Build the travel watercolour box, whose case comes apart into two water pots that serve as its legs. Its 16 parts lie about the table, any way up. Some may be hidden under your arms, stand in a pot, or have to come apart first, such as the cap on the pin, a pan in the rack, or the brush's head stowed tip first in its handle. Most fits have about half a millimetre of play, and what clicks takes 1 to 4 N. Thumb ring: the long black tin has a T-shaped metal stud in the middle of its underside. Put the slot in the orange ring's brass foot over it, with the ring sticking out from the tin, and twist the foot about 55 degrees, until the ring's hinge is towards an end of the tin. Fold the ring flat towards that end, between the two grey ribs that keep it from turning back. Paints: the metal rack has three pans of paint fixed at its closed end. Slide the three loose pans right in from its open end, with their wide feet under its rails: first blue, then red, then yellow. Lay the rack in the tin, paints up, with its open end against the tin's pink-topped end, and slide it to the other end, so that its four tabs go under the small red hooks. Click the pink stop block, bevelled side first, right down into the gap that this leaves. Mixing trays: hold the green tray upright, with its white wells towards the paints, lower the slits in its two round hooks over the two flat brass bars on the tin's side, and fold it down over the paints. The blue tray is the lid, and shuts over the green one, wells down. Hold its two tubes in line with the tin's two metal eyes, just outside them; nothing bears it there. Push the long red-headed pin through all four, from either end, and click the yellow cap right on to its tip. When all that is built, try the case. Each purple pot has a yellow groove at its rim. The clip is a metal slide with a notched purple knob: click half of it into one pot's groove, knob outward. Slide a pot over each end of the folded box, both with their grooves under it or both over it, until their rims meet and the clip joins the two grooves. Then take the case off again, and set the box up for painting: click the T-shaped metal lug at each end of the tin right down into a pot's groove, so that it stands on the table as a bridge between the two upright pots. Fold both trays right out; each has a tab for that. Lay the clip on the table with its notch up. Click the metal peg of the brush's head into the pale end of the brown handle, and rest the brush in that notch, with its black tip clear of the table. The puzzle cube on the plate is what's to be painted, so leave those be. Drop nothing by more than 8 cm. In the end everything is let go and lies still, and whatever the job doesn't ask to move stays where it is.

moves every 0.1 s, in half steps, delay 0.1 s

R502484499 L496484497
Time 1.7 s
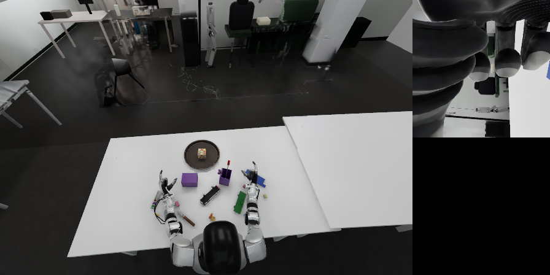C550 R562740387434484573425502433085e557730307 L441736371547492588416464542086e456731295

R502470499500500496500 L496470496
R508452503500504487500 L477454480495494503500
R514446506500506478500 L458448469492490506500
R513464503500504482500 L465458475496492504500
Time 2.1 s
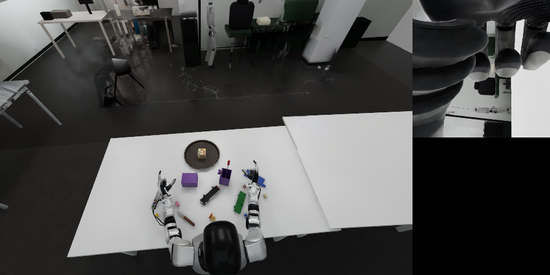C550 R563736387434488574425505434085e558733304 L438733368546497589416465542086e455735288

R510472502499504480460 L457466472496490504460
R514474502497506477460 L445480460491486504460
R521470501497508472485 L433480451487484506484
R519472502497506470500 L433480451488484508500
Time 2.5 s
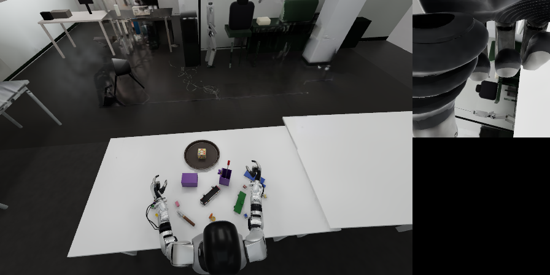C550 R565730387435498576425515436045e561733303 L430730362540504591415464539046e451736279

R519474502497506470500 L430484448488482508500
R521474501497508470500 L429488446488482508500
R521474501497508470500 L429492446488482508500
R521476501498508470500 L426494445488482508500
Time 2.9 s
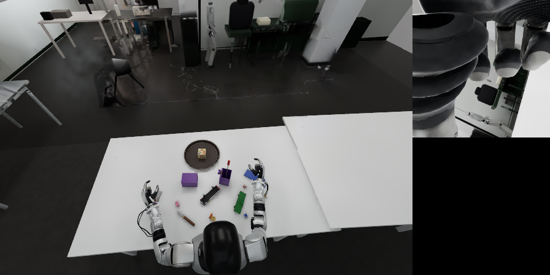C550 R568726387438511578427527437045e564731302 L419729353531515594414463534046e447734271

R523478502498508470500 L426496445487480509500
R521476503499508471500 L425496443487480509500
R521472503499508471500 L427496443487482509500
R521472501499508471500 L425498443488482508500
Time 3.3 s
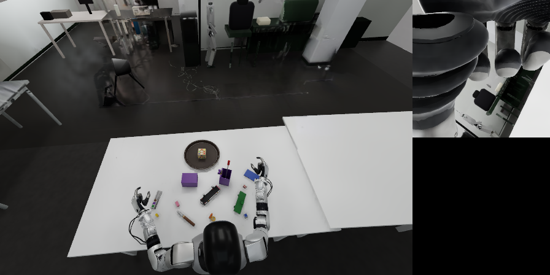C550 R571724388444524579431538439045e567729302 L408730344521525594413461530046e444732265

R523470502498508470500 L422500442487480509500
R524470504499508467500 L423500440487480509500
R521474503499508471500 L437498449491484509500
R523474502500508469500 L445494456493486508500
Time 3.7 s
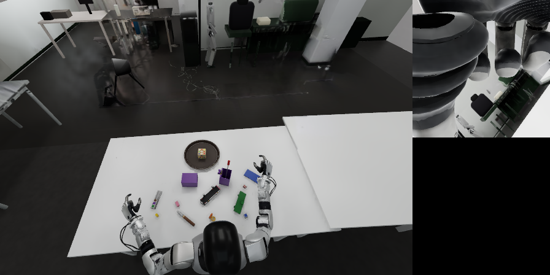C550 R575720388453536581437550441045e570727303 L397732335511535593412460525046e441729261

R528472502497510463500 L446494458493486508500
R530468503497512459500 L460492469494490505500
R532470502497512457500 L474492479497494504500
R532470502498510456500 L485490487
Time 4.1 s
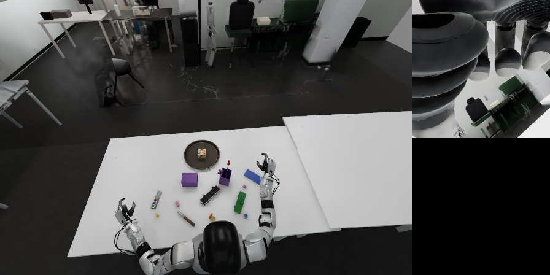C550 R579716388466547581447562442045e573723303 L390733331506538592412459522046e440727260

R533470504498510456500 L488490488
R533474504497512457500 L488490490
R535474503497512457500 L488490490
R537474502497512457500 L492492493
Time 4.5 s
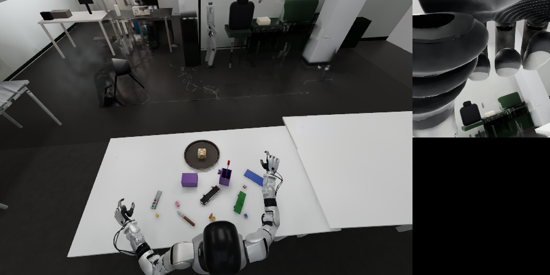C550 R583712389484556581463573443045e576719304 L389732330505538592412459522046e440727260

R537474502499512458500 L495496494
R537474502499514458500 L496498497
R538472501499514458500
R540472500498514456500
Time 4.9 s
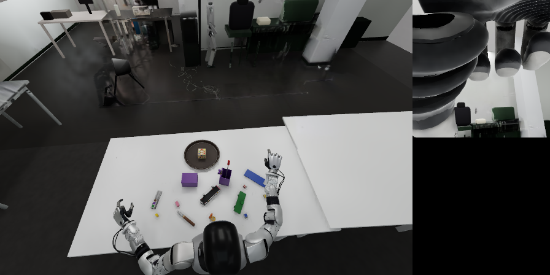C550 R588709390504560580480579442045e578715305 L389732329504538592412458521046e439726260

R540472500498514456500
R538472501498512456500
R536474500498512461500
R529480499499510471500
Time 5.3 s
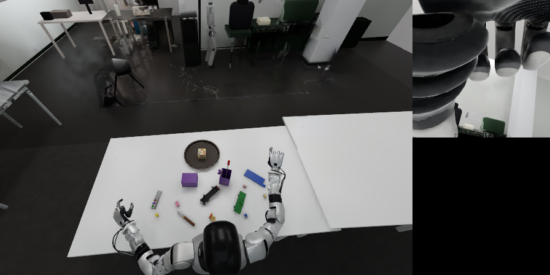C550 R593705390524557578499581441045e579711306 L389732329504539592412458521046e439726260

R524482499500508478500
R524478499502508481500
R526478498502508481500
R523480497502506486500
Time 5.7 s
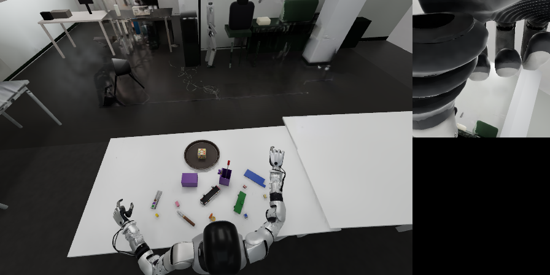C550 R596704391535554576509579439045e579709307 L389731329504538592412458521046e439726260

R521480498502506486500
R521478498501506484500
R519480497503506487500
R516486496502504495500
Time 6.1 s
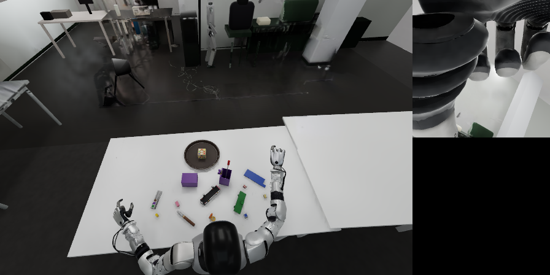C550 R598702391542551575516577438045e579707308 L389731329504538592412458521046e439726260

R512488496
R512486496
R512486496505504502500
R510486497505504502500
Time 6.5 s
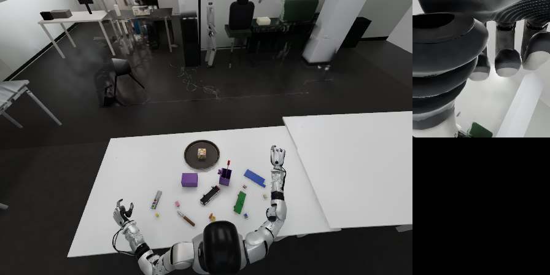C550 R598702391543551574518576438045e579707308 L389731329504538592412458521046e439726260

R508488498
R505492497
R504496498
hold
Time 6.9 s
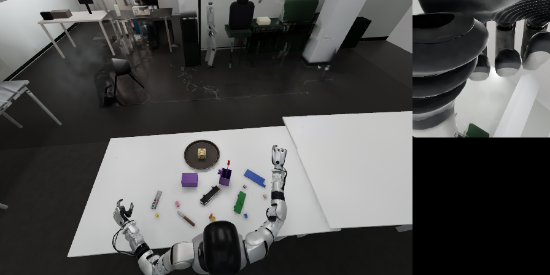C550 R599700391544550575516577439045e579706308 L389731329504538592412458521046e439726260

hold
hold
R480510492495496498519
R461520484490494498519
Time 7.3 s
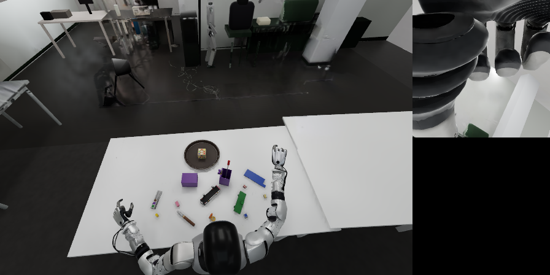C550 R599701390544550575516577439048e579707307 L389731329504538592412458521046e439726260

R438526475484490499509
R427524474485488501500
R429520475486486503500
R431522474486486503500
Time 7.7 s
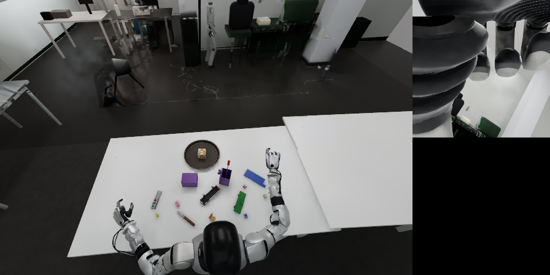C550 R590706386541556572522570432059e583710302 L389731329504538592412458521046e439726260

R432524471483488502500
R429526468482488500500
R454518478487492500500
R454522478486492498500
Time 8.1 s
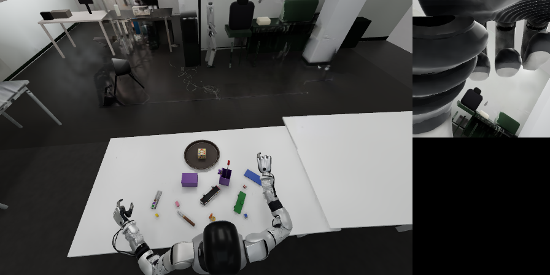C550 R577710381535564569527564428059e584711298 L389731329504538592412458521046e439726260

R448528477483492497500
R434534470480488496500
R456522479487492497500
R454526478486492498500
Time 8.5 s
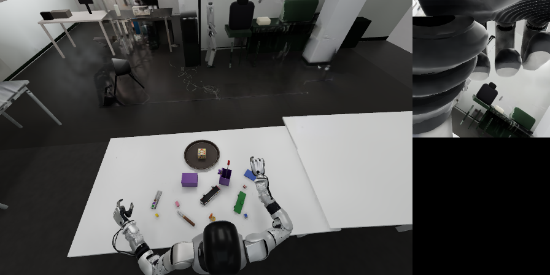C550 R568714377531569565532556424059e585712298 L389731329504538592412458521046e439726260

R447530475484492499500
R433536468481488498500
R456526479486492498500
R456526479486492498500
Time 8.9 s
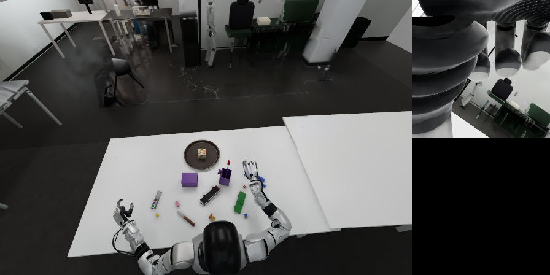C550 R558718373528575560537549421059e584713298 L389731329504538592412458521046e439726260

R448530477483492497500
R432532471481488498500
R454522480487492497500
R456524479487492497500
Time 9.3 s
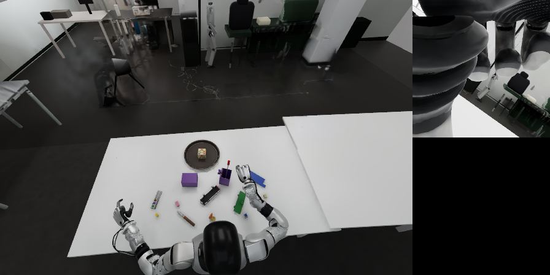C550 R549723369525581554543541419059e581715300 L389731329504538592412458521046e439726260

R448528477485492496500
R432532471481488498500
R454522480487492497500
R456526479487492497500
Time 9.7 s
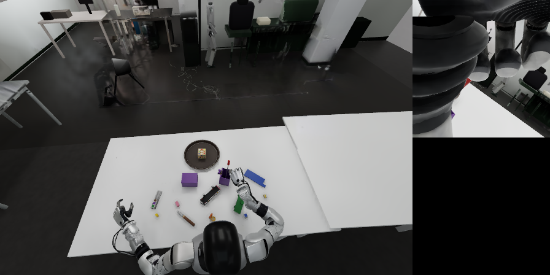C550 R539727365522585547548533418059e578718303 L389731329504538592412458521046e439726260

R448532477485490496500
R433536473481488498500
R457524481487492497500
R457528481487492497500
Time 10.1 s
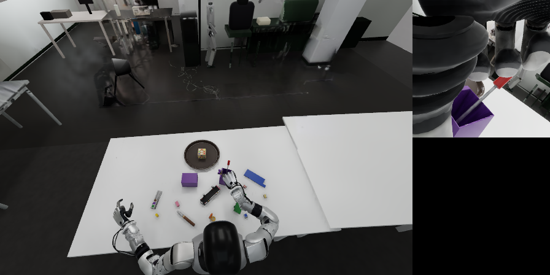C550 R529732361520589541553525419059e573721305 L389731329504538592412458521046e439726260

R451536477485492496500
R436542474482488495500
R461528484488494495500
R461530484487492495500
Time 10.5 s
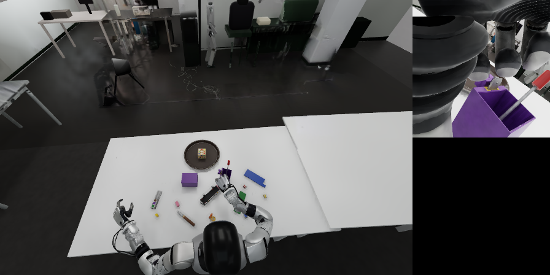C550 R520738357518592534558517420059e567724308 L389731329504538592412458521046e439726260

R452538479485490496500
R438546475483488497500
R461534484487494497500
R469530486491494495500
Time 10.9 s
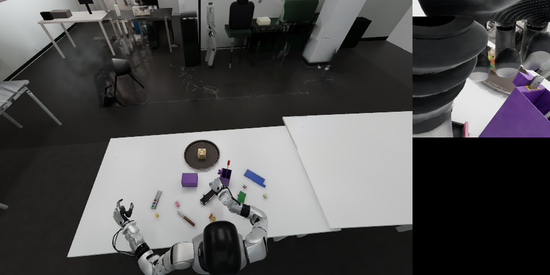C550 R511744353517595526563510423059e561726309 L389731329504538592412458521045e439726260

R470530488491494495500
R467532487490494498500
R471526490492494497500
R475522490493494499500
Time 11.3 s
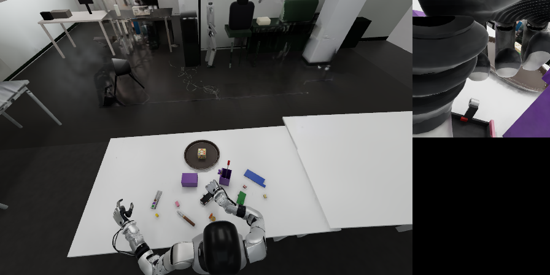C550 R506749351518596522565505424059e557728309 L389731329504538592412458521045e439726260

R482516491495496498500
R488516493
R488518495496496500500
R488518495
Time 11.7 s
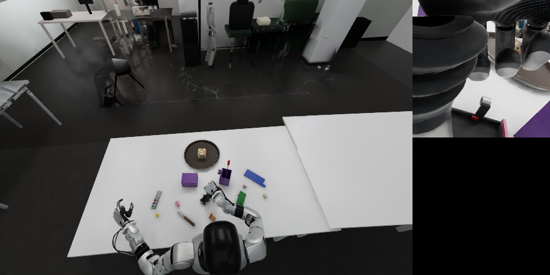C550 R504751351519596520566503425059e555728309 L389731329504538592412458521045e439726260

R489522492496496500500
R488522490496496500500
R488520490496496500500
R491514491
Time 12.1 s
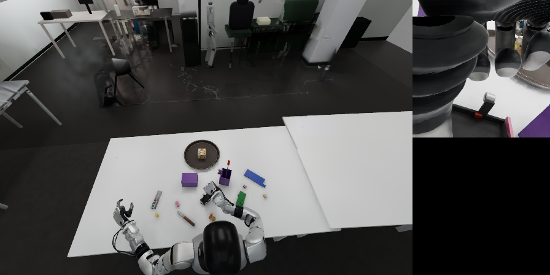C550 R504753351519596520567502425059e555729309 L389731329504538592412458521045e439726260

R494510492
R494508492
R494506492
R494506492
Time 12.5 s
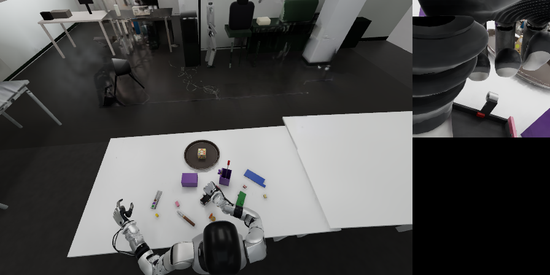C550 R503754351519596520567502426059e555729309 L389731329504538592412458521045e439726260

R495506494
R497504495
hold
hold
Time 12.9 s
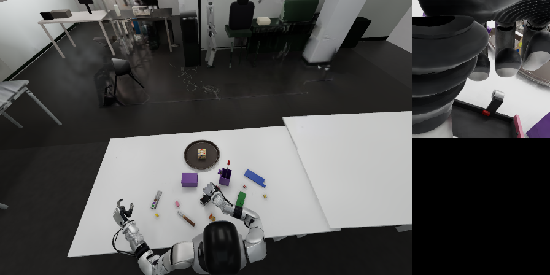C550 R503755350519596519567501426059e554730308 L389731329504538592412458521045e439726260

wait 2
R498508501
R499518503
R501524506
R504526507
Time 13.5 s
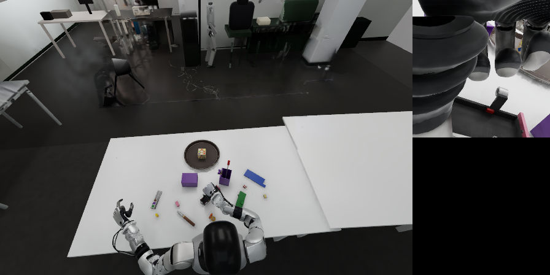C550 R503757350519596519568501426059e554730308 L389731329504538592412458521045e439726260

R505522506
R504520504
R502512504
R502506504
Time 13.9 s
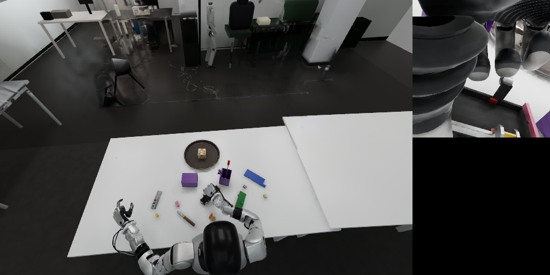C550 R503760351519596519567501426059e554731307 L389731329504538592412458521045e439726260

R500502500497500499460
R500502500498500501460
R501500502500500500463
R501500502500500500464
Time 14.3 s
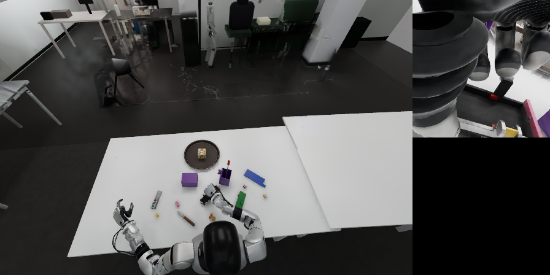C550 R503761351519596518568501426039e554731307 L389731329504538592412458521045e439726260

R501500502500500500464
hold
R501492502
R500486500
R500478500
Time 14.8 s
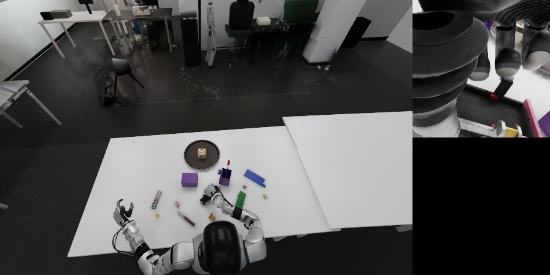C550 R503761351519597518568500426039e554731307 L389731329504538592412458521045e439726260

R496472502
R496476502
R497484504
R497490504
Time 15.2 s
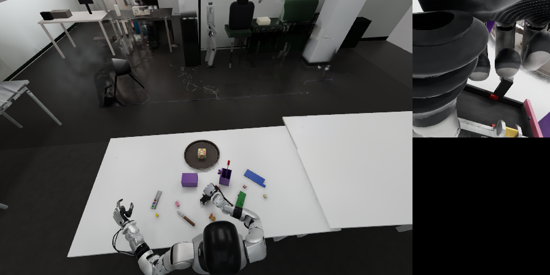C550 R503758350519597517568500427039e554730308 L389731329504538592412458521045e439726260

R497490504
R497492504
R497492504
R499492503
R499494503
R499496503
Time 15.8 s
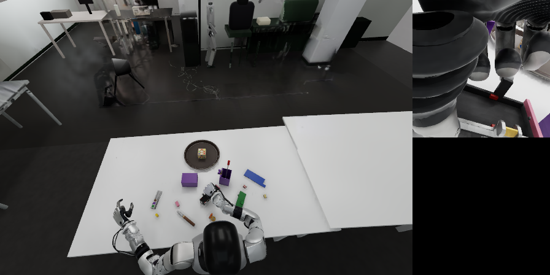C550 R503758350518597518568501427039e554730308 L389731329504538592412458521045e439726260

hold
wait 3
R502492499493502504490
R504484498487502509490
R502478495478502518490
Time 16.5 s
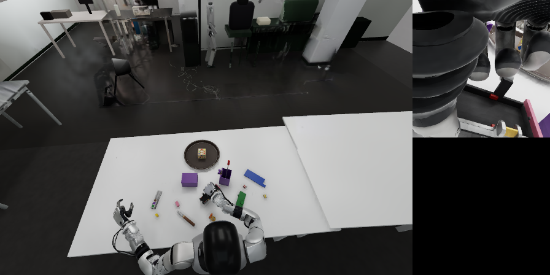C550 R503756351517597516567501426039e554730308 L389731329504538592412458521045e439726260

R501474493473502522490
R500472491469502527490
R500472491467502528490
R499476489465502528490
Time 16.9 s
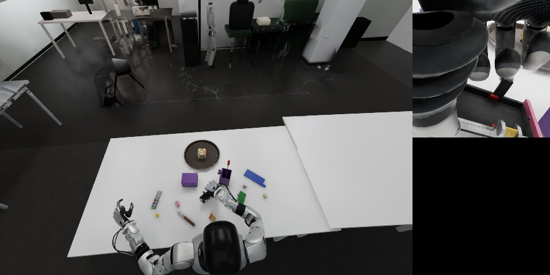C550 R504752350504600500566497425039e556728309 L389731329504538592412458521045e439726260

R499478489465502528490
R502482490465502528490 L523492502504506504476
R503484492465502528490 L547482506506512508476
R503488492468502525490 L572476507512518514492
